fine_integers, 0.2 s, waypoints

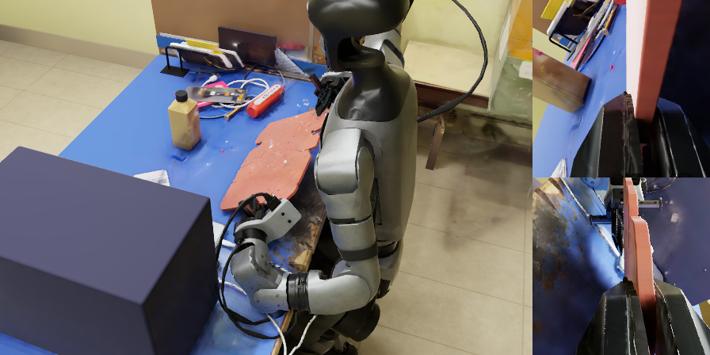R 104 -129 128, -2 99 -12, 57 11 81, 6. L 167 84 55, 33 -94 -11, -58 -11 -81, 6. Camera -111 747 783, 26 -68 -68, -93 -36 0
10443,-12881,12785,-6023,-19897,-17586,575,16738,8382,5546,10279,-19624,19579,611

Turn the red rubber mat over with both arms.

10433,-12883,12920,-6145,-19859,-17512,0,16738,8382,5546,10256,-19635,19581,0
